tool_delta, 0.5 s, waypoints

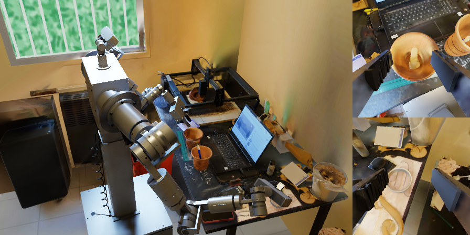R 539 1212 1084, 63 62 47, 60 0 -80, 60. L 82 1162 1640, 59 80 -8, -13 0 -99, 53. Camera 1356, 0 56 83, 100 0 0

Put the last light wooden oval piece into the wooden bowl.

R500500500500500500501 L511501464505487493506
